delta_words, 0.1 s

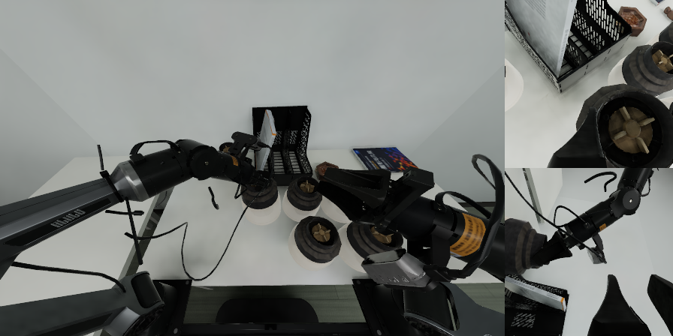R 118 190 140, -84 0 54, -8 -99 -13, 35. L 7 329 273, 51 76 41, 75 -16 -64, 74. Camera 539, -2 73 68, 100 3 0

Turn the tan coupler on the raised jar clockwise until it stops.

R right 1 down 1 away 2 tipnear 28 tipleft 18 open 1 L right 19 down 39 away 19 tipaway 11 cw 5 tipleft 7 close 16
